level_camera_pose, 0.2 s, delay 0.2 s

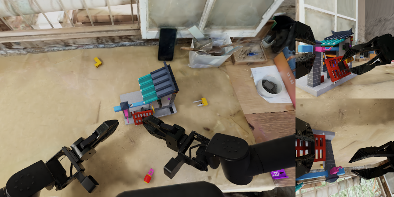R -9 645 181, -78 36 52, -13 -90 43, 26. L -120 598 167, 72 1 69, -1 100 -1, 22. Camera 718, 0 91 40, 100 0 0
R498661295422536552487410543026 L470649292572501569499600499022

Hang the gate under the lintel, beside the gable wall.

R497661296423535553489411544010 L470649292572501569499600499023
